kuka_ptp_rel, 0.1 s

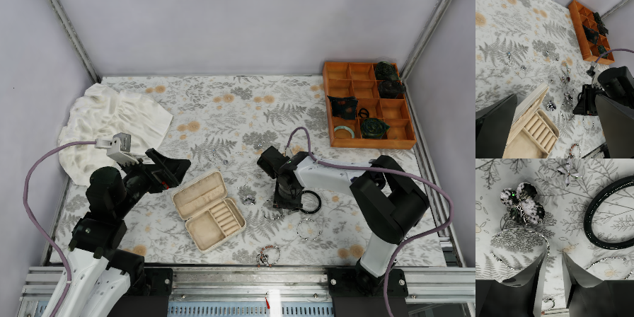R joints 43 101 56 -41 9 52, 210 -107 18, 18 -5 -98, -17 -98 2, 19. L joints -16 29 28 -12 13 -39, 235 188 243, 87 -44 -20, -23 -73 64, 92. Camera -180 10 971, 51 2 -86, 1 -100 -2

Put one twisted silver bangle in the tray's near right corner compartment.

R: PTP_REL {A1 0.02, A2 -0.08, A3 0.01, A4 -0.08, A5 0.00, A6 0.02}
R: GRIP(20.0)
